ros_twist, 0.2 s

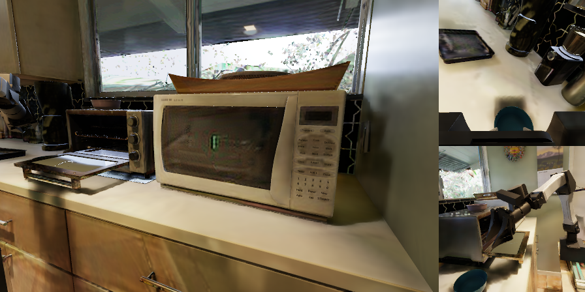R 314 471 175, 45 82 -35, 88 -36 29, 37. Camera -43 -606 260, 86 49 -17, 50 -87 1

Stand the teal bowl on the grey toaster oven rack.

twist: {linear: {x: -0.001, y: 0.071, z: -0.140}, angular: {x: -0.12, y: 0.04, z: 0.10}}
gripper: {position: 0.036}
